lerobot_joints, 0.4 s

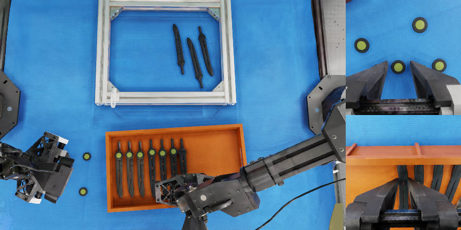R joints 26 31 0 -6 61 -65, -183 -49 20, 10 1 -99, -8 100 0, 12. L joints -42 -7 62 32 15 -50, -155 246 14, -13 -37 -92, -94 35 -1, 30. Camera -162 16 787, 19 -4 -98, 1 -100 4
{"right_j1.pos": 26.0, "right_j2.pos": 30.6, "right_j3.pos": 0.0, "right_j4.pos": -5.7, "right_j5.pos": 61.3, "right_j6.pos": -65.4, "right_grip.pos": 19, "left_j1.pos": -41.5, "left_j2.pos": -6.5, "left_j3.pos": 62.1, "left_j4.pos": 32.2, "left_j5.pos": 15.1, "left_j6.pos": -50.4, "left_grip.pos": 47}

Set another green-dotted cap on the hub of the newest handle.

{"right_j1.pos": 26.0, "right_j2.pos": 30.8, "right_j3.pos": 0.6, "right_j4.pos": -5.7, "right_j5.pos": 61.3, "right_j6.pos": -65.4, "right_grip.pos": 7, "left_j1.pos": -41.4, "left_j2.pos": -6.0, "left_j3.pos": 62.1, "left_j4.pos": 32.0, "left_j5.pos": 15.2, "left_j6.pos": -50.3, "left_grip.pos": 23}
